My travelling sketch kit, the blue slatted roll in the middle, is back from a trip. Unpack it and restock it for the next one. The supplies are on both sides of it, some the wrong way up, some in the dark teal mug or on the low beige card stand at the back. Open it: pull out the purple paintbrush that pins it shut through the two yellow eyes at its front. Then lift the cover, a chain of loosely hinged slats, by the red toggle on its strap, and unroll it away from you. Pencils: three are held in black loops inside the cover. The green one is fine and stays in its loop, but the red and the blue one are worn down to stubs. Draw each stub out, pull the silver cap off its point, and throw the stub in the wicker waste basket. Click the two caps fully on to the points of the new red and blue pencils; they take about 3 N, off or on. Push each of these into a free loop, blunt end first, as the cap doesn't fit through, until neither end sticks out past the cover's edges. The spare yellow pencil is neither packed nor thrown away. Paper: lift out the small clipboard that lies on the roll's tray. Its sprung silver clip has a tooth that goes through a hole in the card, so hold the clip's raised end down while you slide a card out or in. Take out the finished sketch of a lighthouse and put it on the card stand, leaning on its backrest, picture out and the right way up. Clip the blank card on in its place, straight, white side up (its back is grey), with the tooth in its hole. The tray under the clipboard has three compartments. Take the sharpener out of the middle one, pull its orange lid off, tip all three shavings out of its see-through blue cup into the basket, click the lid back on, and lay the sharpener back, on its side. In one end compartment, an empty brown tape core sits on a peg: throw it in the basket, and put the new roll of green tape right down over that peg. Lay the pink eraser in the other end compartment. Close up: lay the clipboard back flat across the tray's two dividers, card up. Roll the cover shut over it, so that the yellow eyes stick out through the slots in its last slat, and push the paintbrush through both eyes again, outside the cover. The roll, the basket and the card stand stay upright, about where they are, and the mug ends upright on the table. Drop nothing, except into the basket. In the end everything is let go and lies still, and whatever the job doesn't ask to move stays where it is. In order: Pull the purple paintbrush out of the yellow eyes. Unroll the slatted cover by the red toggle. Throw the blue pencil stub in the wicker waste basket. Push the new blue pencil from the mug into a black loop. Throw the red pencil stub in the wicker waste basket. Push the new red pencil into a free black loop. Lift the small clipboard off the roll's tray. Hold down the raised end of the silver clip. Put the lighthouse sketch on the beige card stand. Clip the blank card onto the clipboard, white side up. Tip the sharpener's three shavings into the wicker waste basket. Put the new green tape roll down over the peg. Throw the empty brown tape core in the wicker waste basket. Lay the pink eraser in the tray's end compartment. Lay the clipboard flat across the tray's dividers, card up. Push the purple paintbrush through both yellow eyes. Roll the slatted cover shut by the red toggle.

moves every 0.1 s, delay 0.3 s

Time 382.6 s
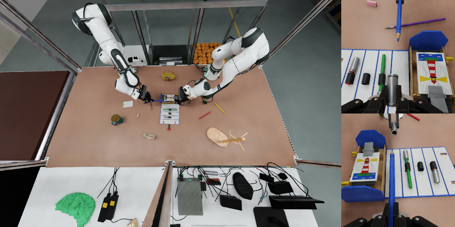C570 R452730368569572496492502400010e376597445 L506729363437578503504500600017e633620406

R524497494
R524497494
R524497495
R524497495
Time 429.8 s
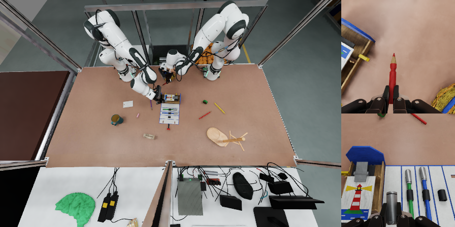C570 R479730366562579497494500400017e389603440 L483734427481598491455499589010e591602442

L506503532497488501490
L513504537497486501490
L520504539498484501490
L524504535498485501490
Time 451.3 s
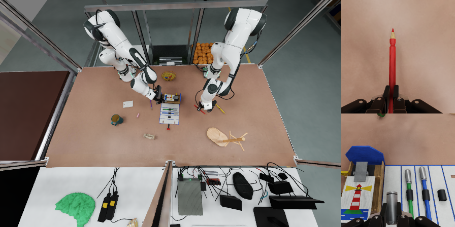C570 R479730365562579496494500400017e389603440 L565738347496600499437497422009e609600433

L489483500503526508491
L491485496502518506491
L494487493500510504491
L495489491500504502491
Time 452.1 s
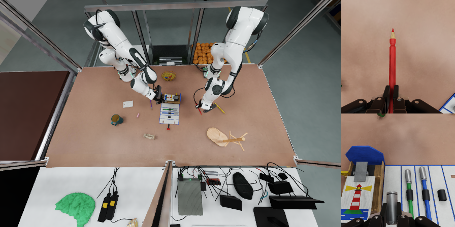C570 R479730365562579496494500400017e389603440 L562735351488599506414493449009e611600434

L498495494
L499498497
hold
L500502501
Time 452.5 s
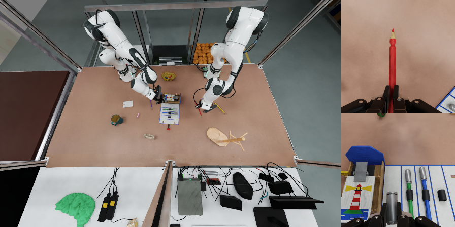C570 R479730365562579496494500400017e389603440 L561732349487599506414492450009e611600434

L500502501
L500502501
L500502501
L500502501
L500502501
L500502501
L500502501
L500502501
L497500502501507502491
L494498504502515504491
L492496505501521505491
L491493504500524506491
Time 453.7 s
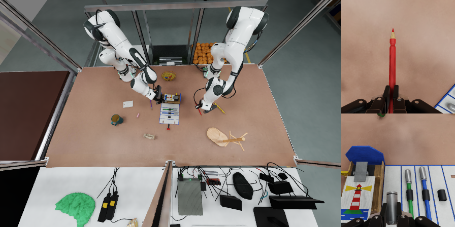C570 R479730365562579496494500400017e389603440 L561732349487599507413492451009e611600434

L489491503498525506491
L487490503495525506491
L487489504494525506491
L487489506492525506491
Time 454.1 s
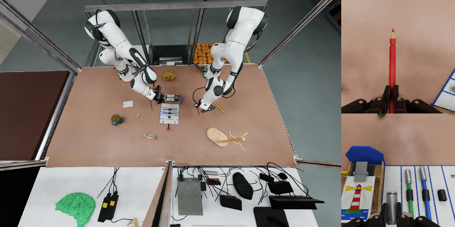C570 R479730365562579496494500400017e389603440 L559732352483598511405487473009e611599434

L488488506491524506491
L489489507490524506491
L491490509490524506491
L492491510490524505491
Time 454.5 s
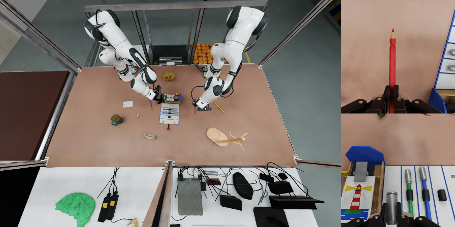C570 R479730365562579496494500400017e389603440 L553730353479597512402479500009e611599435

L492491509489524505491
L491491508489524506491
L491492508489524506491
L491493507489524506491
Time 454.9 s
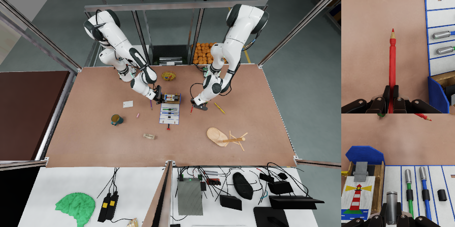C570 R479730365562579496494500400017e389603440 L549729356475596511407473527009e611598436

L490494507489524504491
L489494506489524503491
L487494506488524502491
L485494505488524502491
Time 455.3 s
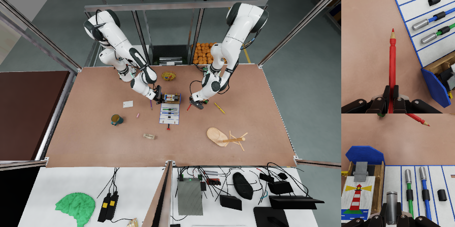C570 R479730365562579496494500400017e389603440 L544729359471595510420470552009e610598438

L484495504488524502491
L484497503488524502491
L483498502488524502491
L482500502487524501491
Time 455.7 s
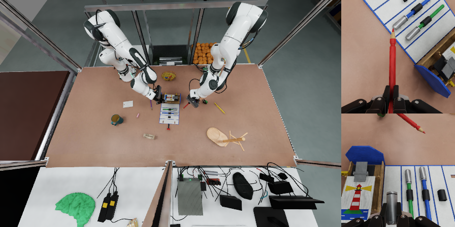C570 R479730365562579496494500400017e389603440 L539728361471595509437474574009e610598439

L480501501488525501491
L479503500488525501491
L479504499488525501491
L479505497487526501491
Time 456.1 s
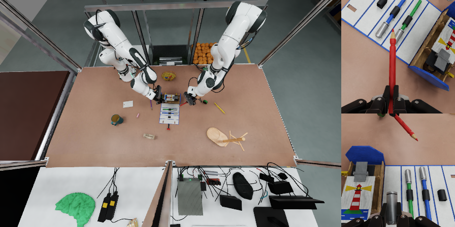C570 R479730365562579496494500400017e389603440 L534727362470595507456480587009e609598439

L479505496487526500491
L479505495488526500491
L477504495489522500491e498506485
L476503493491518500491
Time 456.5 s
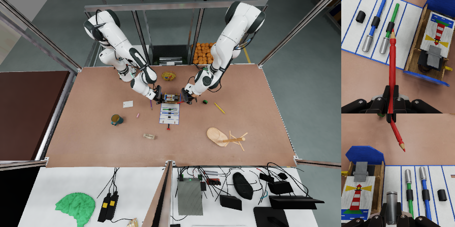C570 R479730365562579496494500400017e389603440 L528728364469595505484489598009e608598438

L481502491493511500491
L484501489495506500491
L486501489496503500491
L486500489497502500491
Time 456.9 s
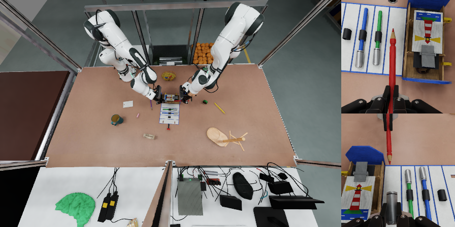C570 R479730365562579496494500400017e389603440 L522729366469595504503497600009e607599436

L485500491497501500491
L485500491
L484501492
L484501492
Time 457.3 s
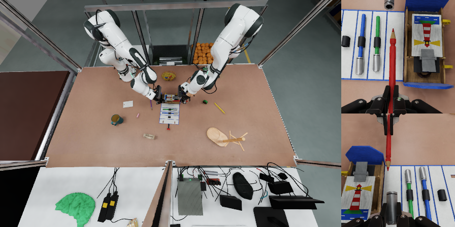C570 R479730365562579496494500400017e389603440 L519729366469595504506498600009e606600434

L486501492
L489500492
L492500492
L494500492
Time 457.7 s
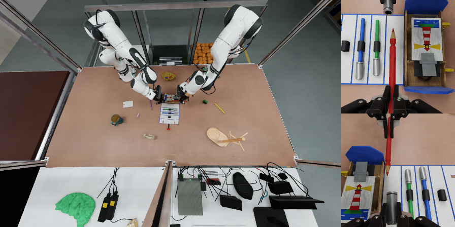C570 R479730365562579496494500400017e389603440 L517729366469595504507498600009e606601433

L494500492
L494500492
L495501493
L496501495
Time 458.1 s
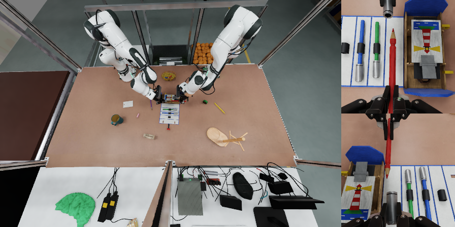C570 R479730365562579496494500400017e389603440 L516729366469595504507498600009e605601433

L499501496
L501501497
L502500498
hold
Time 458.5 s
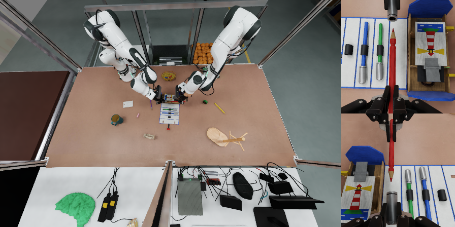C570 R479730365562579496494500400017e389603440 L514729364469595502506500600009e605602432

hold
hold
hold
R502500500 L499498502500500499491
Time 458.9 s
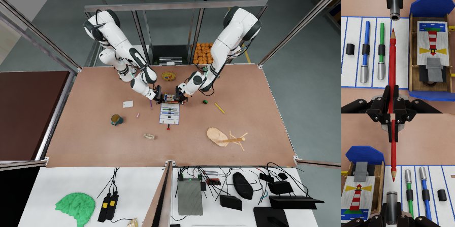C570 R479730365562579496494500400017e389603440 L514729363469595502506500600009e605602431

R504500500 L497497502500500498491
R506500500 L495496502500500497491
R507500500 L493496503500500496491
R507500499 L496497503501500497491
R506500498 L498498503
R505500497 L501500502
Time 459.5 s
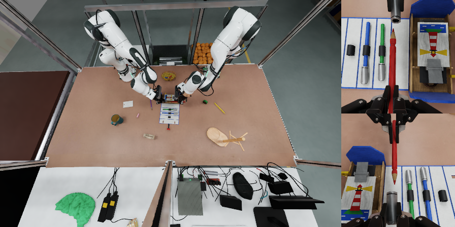C570 R479730366562579497495500400017e389603440 L513728363471596500505502600009e604602432

R504500496 L503501502
R504500496 L503501502
R503500496 L503501502
R503501497 L502500502
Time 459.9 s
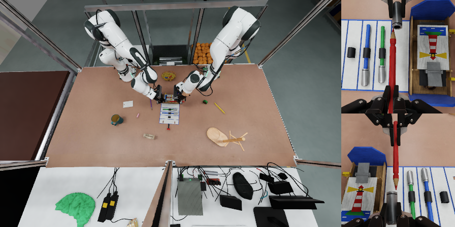C570 R480730366562579497495500400017e389603440 L512728364472596500505502600009e603602432

R502502498
R501502499
hold
hold
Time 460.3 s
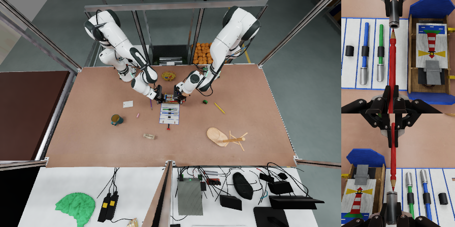C570 R481729366562578497494500400017e389603440 L512728364473596501505500600009e603602432

hold
hold
hold
hold
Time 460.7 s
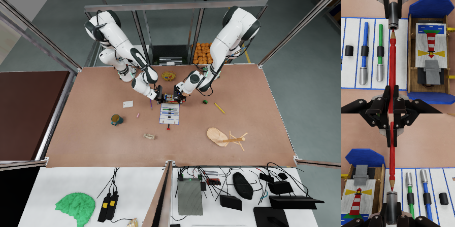C570 R481730366562579497494500400017e390603440 L512728364473596502506500600009e603602432

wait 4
R501500500 L499500499500500498491
R504500499 L498500499500500497491
R505500499 L496499499500500496491
R505501498 L493498499500500497491
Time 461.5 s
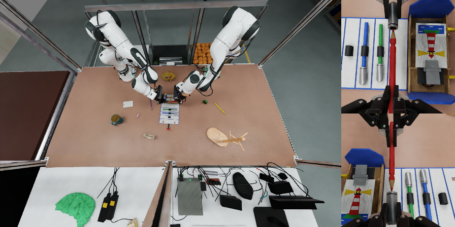C570 R481730366562579496494500400017e390603440 L513728364473596501506500600009e603602432

R507502498 L490499500
R508502498 L488499501
R510502499 L488500501
R511502499 L488501501
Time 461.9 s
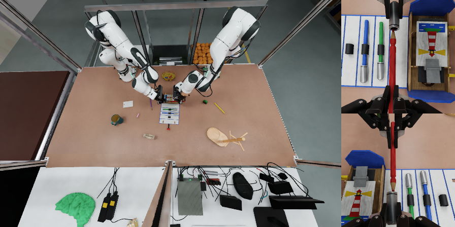C570 R482729366562579496494500400017e390603440 L512727364476597501505500600009e603602431

R509503499 L491501501
R509502499 L491502500
R509502499 L491502500
R510502500 L490502500
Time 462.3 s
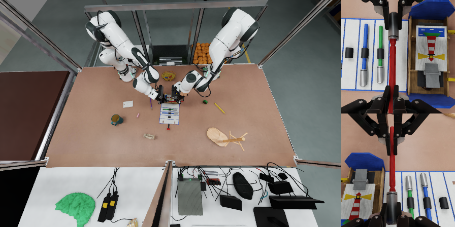C570 R484729365562579496494500400017e391604439 L509727365477597501505500600009e602603431

R512501500 L488501501
R511500501 L488501501
R510500501 L489500501
R508500500 L491500501
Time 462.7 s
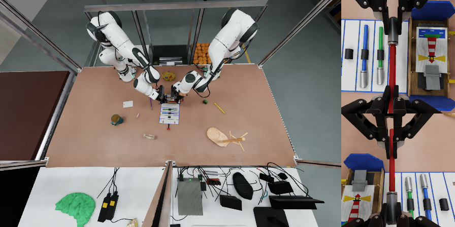C570 R485729365561579496494500400017e391604439 L509727364477597502505500600009e601603430

R506501500 L494501500
R505501500 L495501500
R505501500 L495501500
R505500500 L495500501
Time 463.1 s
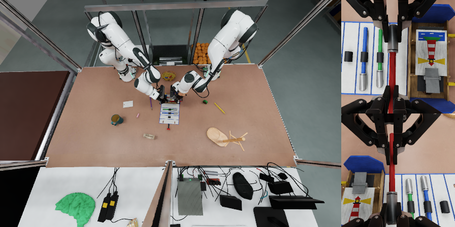C570 R486729365561579496494500400017e392605439 L507727365477597502505500600009e601604430

R505499500 L495499501
R504498500 L494498501
R504498500 L494498501
R504498501 L494498501
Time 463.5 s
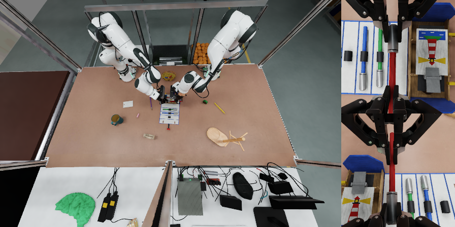C570 R486730365561579496494500400017e392605439 L507728364478597502505500600009e600604429

R504498501 L494498501
R504498501 L494498501
R504498501 L494498501
R504498501 L494498501
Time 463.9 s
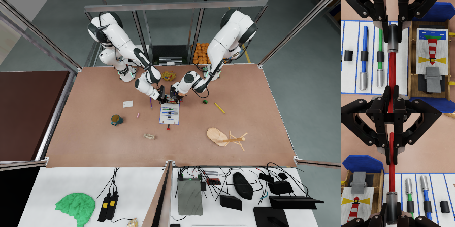C570 R486730365561579496494500400017e393605439 L507728364478598502505500600009e600604429

R504498501 L498498501
R504498501 L503497501
R504498501 L503497501500501501525
R504498501 L503497501500501501525
R503498501 L502497501500501501525
R498501501 L504498502500500501513
R491505500 L506500502
R488506498 L507501502
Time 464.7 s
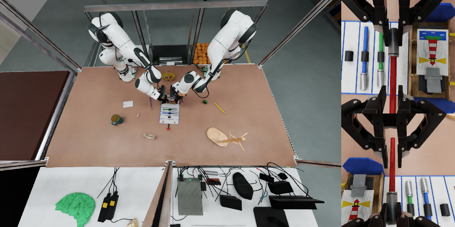C570 R490728365562578496494500400017e393605439 L507727364477597501506500600034e600604430

R488505498 L507501502
R490503499 L507501502
R492501501 L506500503
R496499503 L504499503
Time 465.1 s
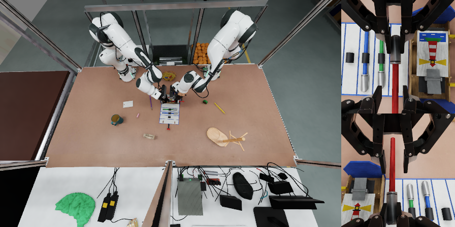C570 R489729365562579496494500400017e393606439 L507727364477597501505500600034e600604430

R498498504 L502498502
R500497504 L501497502
R500496504 L501497501
R500496503 L501497501
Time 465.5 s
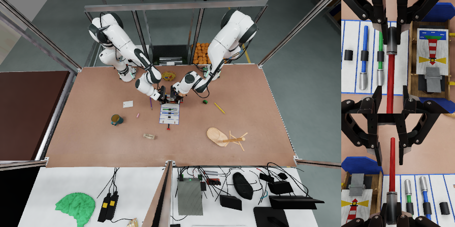C570 R488730364561579496493501400017e393606438 L508728364477597502505499600034e601604429

R499496503 L501498500
R499496502
R499496502
R499496501 L504487499
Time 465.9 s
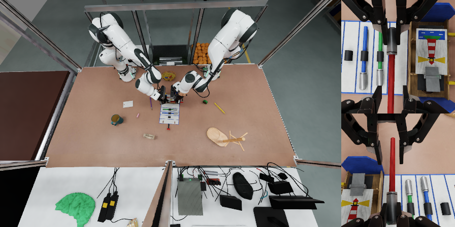C570 R488730365561579496494500400017e393606438 L508727365477597501505500600034e601603430

R499497501 L508472498
L509472499
R491499493 L519471493501498503500
R482499485 L527474488502495508500
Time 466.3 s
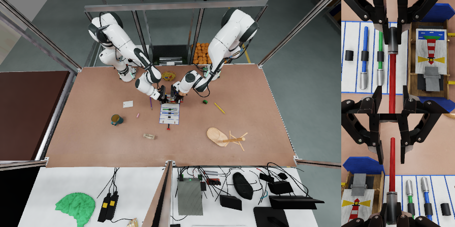C570 R488729365562579496494500400017e393605438 L508725364476597501505500600034e602602432

R479498481500500501490 L530480486503495509500
R472498475499500502490 L533490480502494510500
R467498472499499503490 L529496476502494511500
R464499471499499504490 L525501473502494513500
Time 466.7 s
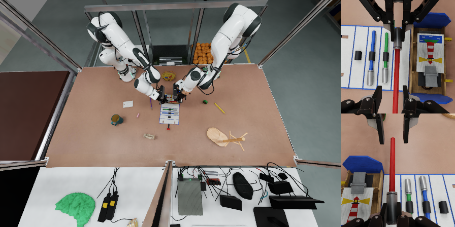C570 R484729363562579496494500400017e391605438 L513716361469595502502499600034e605600436

R462505471500499503490 L518511468501496513500
R462510472 L513519464500498513500
R463514473 L507526461500499513500
R473514480 L499524469501500510500
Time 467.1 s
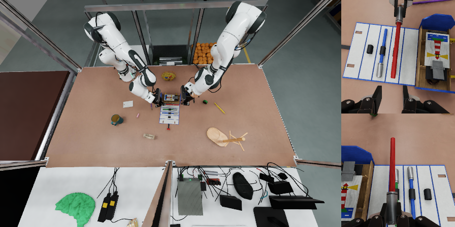C570 R474728354560580496494499400017e388604436 L523715353456590501496497600034e609599437

R476520481 L490529468501502508500
R476526480 L482531465500503508500
R473533477500499501490 L478534461500504508500
R479530478 L479529467500503507500
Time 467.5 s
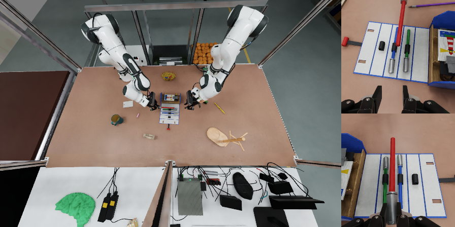C570 R465730349561580496494500400017e386604434 L528721346449586500495498600034e611601432

R480535477501501500490 L477533468500504506500e504537448
R482538476501501499490 L475536469500506504500e501540449
R483540474500501498490 L473539469499507503500
R487536475 L476535472499506502500
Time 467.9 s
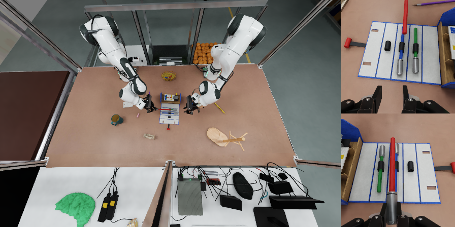C570 R455735345560580497496500400017e384606430 L526730338445583500499499600034e612607420

R490534474 L481526478499504502500
R493531475 L486517484500503501500
R496528476499502499490 L489510489
R497526478 L491506491
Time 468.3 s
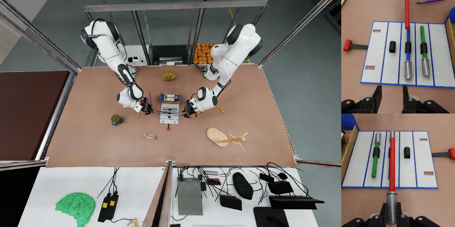C570 R448743343561579498496500400017e384608425 L522738333443582503504500600034e612614411

R498524479 L492506493
R499522481 L492507494
R500521481500501499490 L493507495
R500520482 L495507496
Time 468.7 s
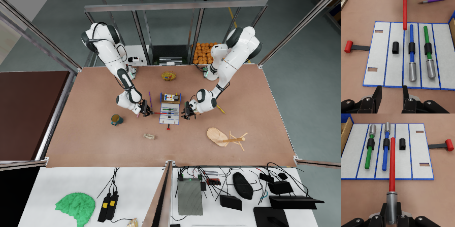C570 R445747340562579497495500400017e385611422 L521738332442582503505500600034e612617408

R499520482 L497505497
R499521482 L500503498
R501519483
R503517484 L502498501
